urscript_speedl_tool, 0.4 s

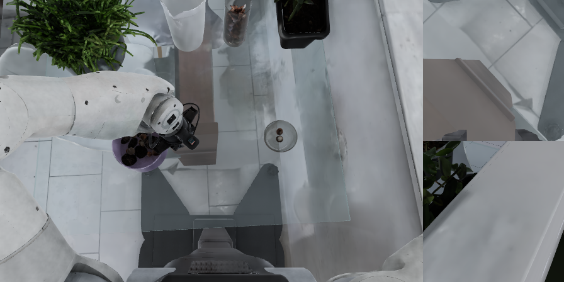R 514 446 404, -41 56 72, 87 -1 49, 80. L -81 756 177, 15 99 -8, -66 4 -75, 25. Camera 855, 0 97 22, 100 0 0

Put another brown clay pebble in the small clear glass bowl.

speedl(in_tool([0.000, 0.000, 0.000, 0.00, 0.00, 0.00]), a=5) # right
rq_move(0) # right
speedl(in_tool([-0.075, 0.086, -0.012, -0.06, -0.01, 0.06]), a=5) # left
rq_move(177) # left
